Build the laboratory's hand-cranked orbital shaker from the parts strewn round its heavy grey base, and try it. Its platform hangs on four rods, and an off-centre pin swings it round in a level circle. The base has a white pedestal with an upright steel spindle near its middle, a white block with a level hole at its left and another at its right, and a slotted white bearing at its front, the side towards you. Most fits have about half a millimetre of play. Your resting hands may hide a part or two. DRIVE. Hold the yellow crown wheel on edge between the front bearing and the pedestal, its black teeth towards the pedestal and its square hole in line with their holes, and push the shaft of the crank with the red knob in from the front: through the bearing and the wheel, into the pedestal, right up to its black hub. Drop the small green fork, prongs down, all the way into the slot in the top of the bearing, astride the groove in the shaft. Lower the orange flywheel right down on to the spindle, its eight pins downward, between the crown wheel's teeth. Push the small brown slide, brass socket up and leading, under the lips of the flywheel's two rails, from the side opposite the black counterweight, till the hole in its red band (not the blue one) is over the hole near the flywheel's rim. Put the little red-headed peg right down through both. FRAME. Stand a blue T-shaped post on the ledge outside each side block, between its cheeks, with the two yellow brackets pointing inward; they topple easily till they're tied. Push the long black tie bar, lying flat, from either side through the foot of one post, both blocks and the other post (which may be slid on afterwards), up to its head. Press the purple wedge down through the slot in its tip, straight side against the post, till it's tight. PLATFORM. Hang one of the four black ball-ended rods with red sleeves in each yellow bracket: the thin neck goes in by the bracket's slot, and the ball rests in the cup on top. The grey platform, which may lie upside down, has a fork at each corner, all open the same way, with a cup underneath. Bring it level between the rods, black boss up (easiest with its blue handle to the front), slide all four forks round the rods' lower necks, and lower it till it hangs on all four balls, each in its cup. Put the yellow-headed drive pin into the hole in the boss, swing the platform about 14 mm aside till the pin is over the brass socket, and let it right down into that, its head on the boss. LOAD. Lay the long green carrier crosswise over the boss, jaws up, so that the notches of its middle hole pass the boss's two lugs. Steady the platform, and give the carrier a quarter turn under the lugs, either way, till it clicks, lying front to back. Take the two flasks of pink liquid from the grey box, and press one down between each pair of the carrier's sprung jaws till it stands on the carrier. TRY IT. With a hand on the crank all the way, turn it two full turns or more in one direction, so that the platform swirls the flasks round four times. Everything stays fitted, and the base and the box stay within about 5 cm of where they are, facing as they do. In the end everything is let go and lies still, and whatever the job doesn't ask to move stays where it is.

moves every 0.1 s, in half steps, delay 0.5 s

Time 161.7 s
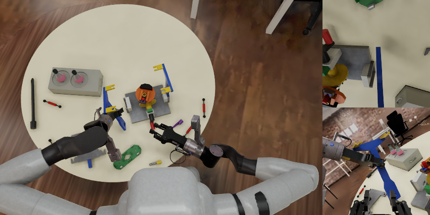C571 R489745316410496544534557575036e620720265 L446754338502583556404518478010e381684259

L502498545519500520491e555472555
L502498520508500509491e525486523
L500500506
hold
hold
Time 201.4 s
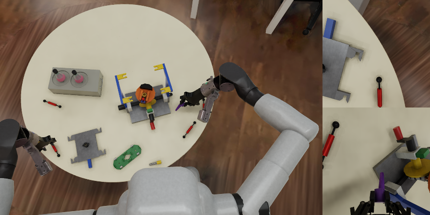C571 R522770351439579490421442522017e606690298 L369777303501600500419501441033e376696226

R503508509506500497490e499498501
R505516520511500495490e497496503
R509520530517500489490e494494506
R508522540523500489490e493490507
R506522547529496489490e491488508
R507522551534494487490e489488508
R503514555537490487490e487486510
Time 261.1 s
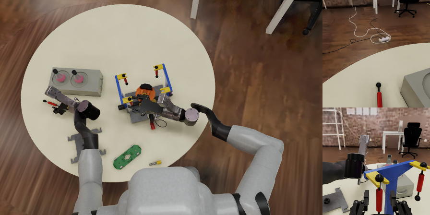C571 R467745344404498529529498596037e600727286 L367784357419551530535500594037e429752258

R582524407493518510500e545482432
R551514437493510507500e528486457
R520506472e510494482
R504502493
hold
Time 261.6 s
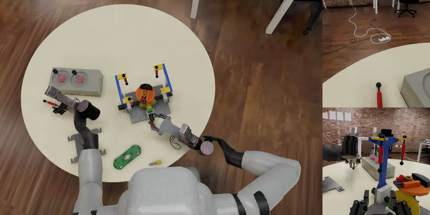C571 R490759328414490550551496586037e611729270 L367784357419551530535500594037e429752258

hold
hold
L507500496e503502497
L520500492e511506492
L526498492e513508490
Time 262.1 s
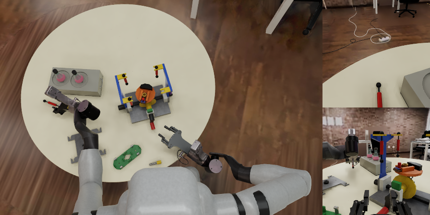C571 R499761317418488556556501583037e617727261 L367784357419551530535500594037e430752258

L518500496e509504495
L507500499
hold
L504498501
L504498501
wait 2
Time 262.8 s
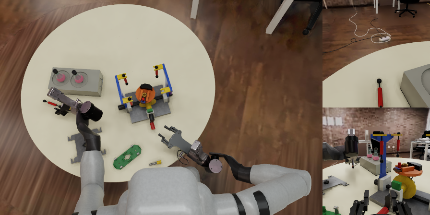C571 R499761317418488556556501583037e617727261 L370784356419551530535500594037e431753256

L501500501500500500485
L501500501500500500485
L501500501500500500490
hold
hold
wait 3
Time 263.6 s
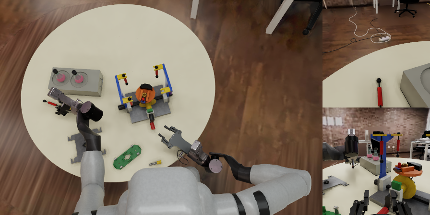C571 R499761317418488556556501583037e617727261 L370784356419551530535500594024e431753257

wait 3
L491504505e497498506
L473520515e488490517
L449534524e478482526
L430540523e471476533
L433534517e474476531
L452522508e481484521
L477510502e493492510
L492502500
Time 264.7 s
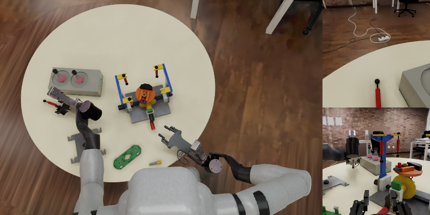C571 R499761317418488556556501583037e617727261 L366788359419551530535500594023e430751259

hold
hold
hold
L499500499500500500478
L499500499500500500478
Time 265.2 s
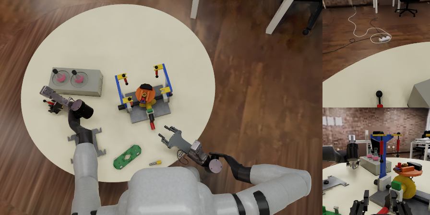C571 R499761317418488556556501583037e617727261 L356793361419551530535501594023e426748264

L499500499500500500488
L499500499500500500490
L499500499500500500490
L500500500500500500490
L500488500
L500476500
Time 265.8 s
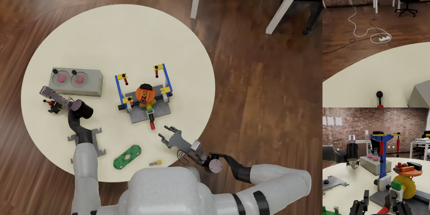C571 R499761317418488556556501583037e617727261 L356793361419551530535500594011e426748264

L499468501
L499470501
L500470500
L499470499
L499468499
L499468499e511502503
L500482500e514502503
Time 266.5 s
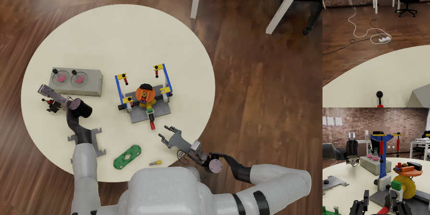C571 R499761317418488556556501583037e617727261 L356788361419551530535501594011e425748263

L504498501
hold
hold
hold
L500486511504504504490e499500501
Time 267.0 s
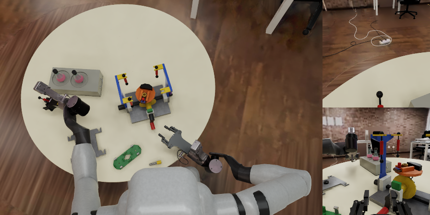C571 R499761317418488556556501583037e617727261 L356781361419550530535501594011e425748263

L495442538512514519490e490496498
L497382575523526536490e477494497
L516326604530542552490e465488495
L557288620531556564490e459486492
L611272618531568573490e454484489
L669286604527576580490e451482486
L716320575520578581490e451480486
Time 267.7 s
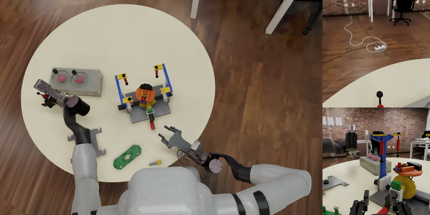C571 R499761317418488556556501583037e617727261 L356773367417541538542498591011e425748263

L742374544511576578490e455480485
L742424515507572574490e458480485
L711470491500560564490e465482487
L662496481498544549490e473484490
L599504482499528528490e483490494
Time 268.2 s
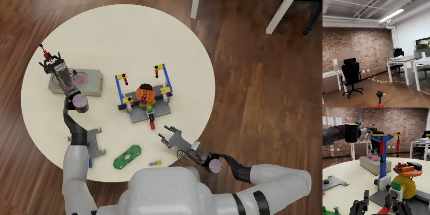C571 R499761317418488556556501583037e617727261 L382722394448481583581519555011e415745260

L540504492500512511490e493496498
L509498497
L501496499
L501496499
hold
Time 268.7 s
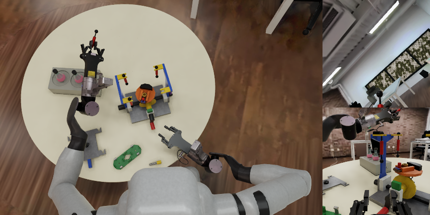C571 R499761317418488556556501583037e617727261 L433709396512467594577563513011e406741257

L511486500504504504490e496494504
L538456497510516519490e481476515
L572424492516528537490e464452529
L591404479523538556490e447426537
L595412467523542573490e440404536
L573438455520540584490e434388524
L536470448515536591490e435380510
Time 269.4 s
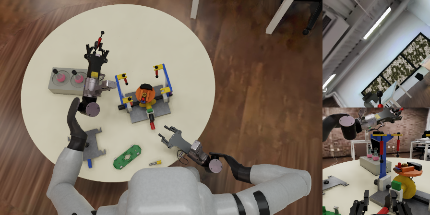C571 R499761317418488556556501583037e617727261 L438708395519467592573567509011e404738258

L487500449509526594490e439382492
L439518454507514591490e448390475
L406524457503506581490e457406464
L393524461497500566490e467424460
L403516468498498549490e477446464
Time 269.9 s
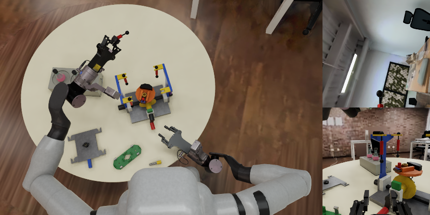C571 R499761317418488556556501583037e617727261 L460692385570485569517598504011e391716263

L435506482498498530490e486468477
L472500494500498511490e495488491
L494498497
hold
hold
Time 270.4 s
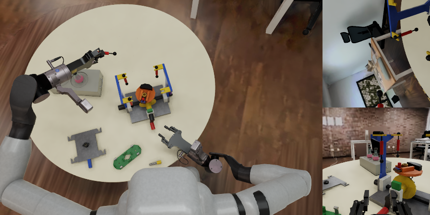C571 R499761317418488556556501583037e617727261 L440699374569533564454588505011e381696258

hold
hold
L514510497499504504490e503500506
L552538494498514516490e509500524
L605574485497528531490e520500547
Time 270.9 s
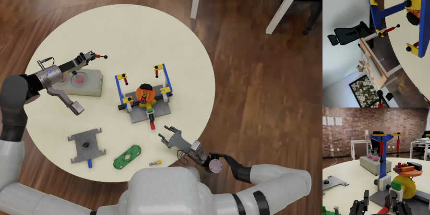C571 R499761317418488556556501583037e617727261 L437699374567537564449586504011e380693256

L646602470498542547490e533500569
L665616455502550559490e542496581
L667620443506556567490e553490587
L654616435511558570490e562484588
L631602438518558568490e566480581
L607586441521554563490e565478571
L582566452522546554490e560478556
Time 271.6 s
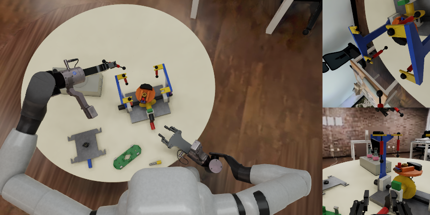C571 R499761317418488556556501583037e617727261 L457715370566555550430570516011e384693265

L556546463520536541490e549480542
L532526478512524524490e529486525
L513510490504510510490e514494512
hold
hold
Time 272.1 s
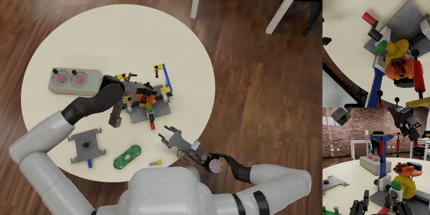C571 R499761317418488556556501583037e617727261 L489741357544583534421517558011e398689284

hold
hold
hold
hold
hold
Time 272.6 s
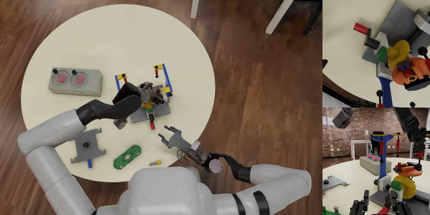C571 R499761317418488556556501583037e617727261 L495746353536586535428501570011e404687289

L504502501
L508500503
L510500502
L508500503e508470506
L510500504e508466506
L507498507
L506498503
L508500500
L508500503e508480503
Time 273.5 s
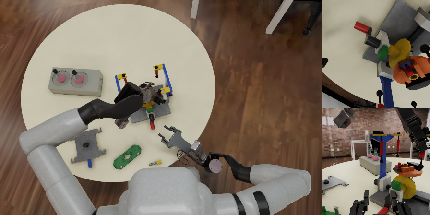C571 R499761317418488556556501583037e617727261 L496746353536587535428501570011e405686290

L511500503e510476504
L507498504
L506502503
L504506501
L504506501
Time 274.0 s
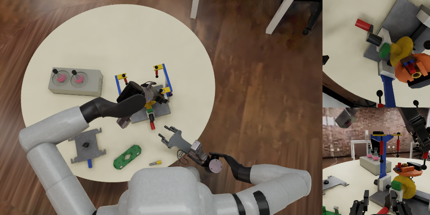C571 R499761317418488556556501583037e617727261 L498746354536587535428502570011e407682291

L503510500e504486501
L501510501e504486501
L499506501
hold
hold
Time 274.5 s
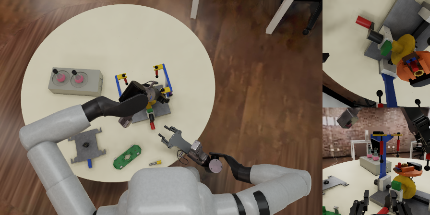C571 R499761317418488556556501583037e617727261 L499746354535587535428501570011e409680292

hold
hold
L500502500501500501527
L500502500501500501527
L501500499500500500522
L501498499500500500506
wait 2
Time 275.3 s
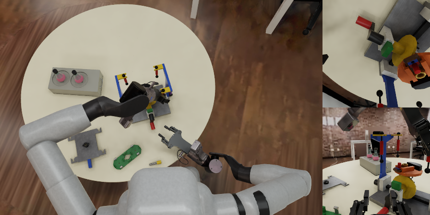C571 R499761317418488556556501583037e617727261 L500748355535587536428501570014e409678292

hold
hold
hold
hold
hold
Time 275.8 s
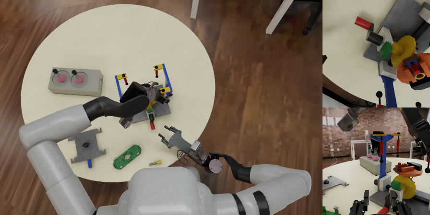C571 R499761317418488556556501583037e617726261 L499748355535587536428500569037e409678292

R535494525500506500500e514480495
R602476566500516500500e540444484
R622468575501520499500e544432480
R570480541503510497500e526460486
R515494507
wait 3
L500502494496498496500e492508497
L498510474489492486500e473528487
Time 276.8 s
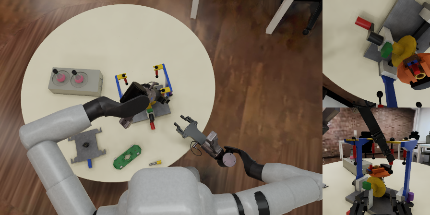C571 R516757328424488563564500577037e623717259 L500748354535587536428500569037e409678292

L487520449476482475500e451554469
L473526429467474468500e433574451
L461526419464466465500e424582432
L445526408460460467500e420580411
L431526400457460472500e424570395
L423524399458462479500e433554390
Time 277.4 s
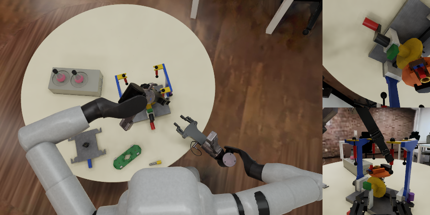C571 R516757328424488563564500577037e623717259 L499749349541586531425513565037e404684288

L424522401461466488500e444534390
L432518410466472494500e457518403
L449514427476480498500e470506423
L467510454484488501500e483500453
L486506480493494501500e493500479
